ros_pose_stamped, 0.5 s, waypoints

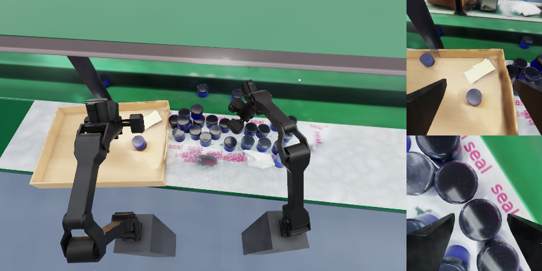R 465 -146 69, 20 25 -95, 76 -65 -1, 66. L 346 311 290, 76 2 -65, 3 -100 -1, 86. Camera -110 16 959, 49 0 -87, -2 -100 -2
right_pose: {position: {x: 0.4648, y: -0.1459, z: 0.0689}, orientation: {x: -0.898, y: -0.409, z: -0.146, w: 0.074}}
right_gripper: {position: 0.0656}
left_pose: {position: {x: 0.3460, y: 0.3112, z: 0.2899}, orientation: {x: -0.908, y: -0.011, z: -0.420, w: 0.009}}
left_gripper: {position: 0.0860}

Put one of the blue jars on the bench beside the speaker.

right_pose: {position: {x: 0.4645, y: -0.1468, z: 0.0395}, orientation: {x: -0.895, y: -0.413, z: -0.150, w: 0.077}}
right_gripper: {position: 0.0725}
left_pose: {position: {x: 0.3460, y: 0.3112, z: 0.2902}, orientation: {x: -0.907, y: -0.010, z: -0.420, w: 0.009}}
